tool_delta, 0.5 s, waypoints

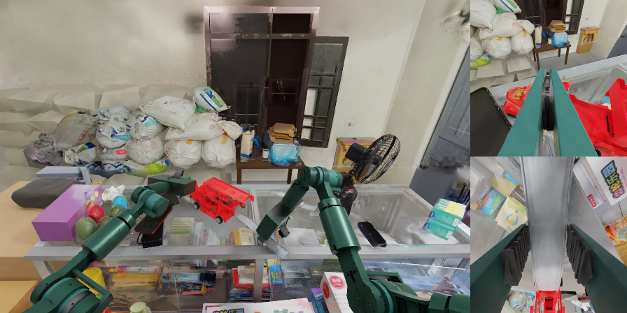R 106 574 567, -28 93 24, -66 -1 -75, 35. L -197 501 807, 29 37 89, 95 0 -31, 0. Base. Camera 614, 0 44 90, 100 0 0

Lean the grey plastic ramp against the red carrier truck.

R489501506499499497495 L497500502500500500500 B500500500
